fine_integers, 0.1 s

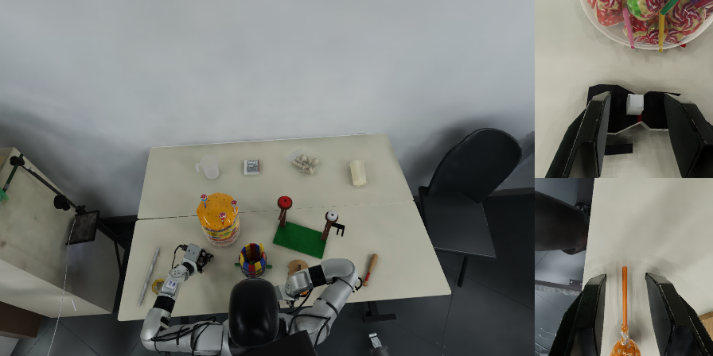R 146 -102 13, -3 10 -99, 98 22 0, 26. L 323 213 20, 70 -41 -58, -49 -87 2, 36. Camera -106 -13 1159, 57 -3 -82, -5 -100 0
14594,-10219,1262,-19106,-23839,-984,2566,32305,21310,2009,25091,-6462,12817,3621

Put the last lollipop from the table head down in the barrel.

14517,-10123,1161,-19023,-23885,-990,0,32301,21338,1997,25102,-6457,12810,3514
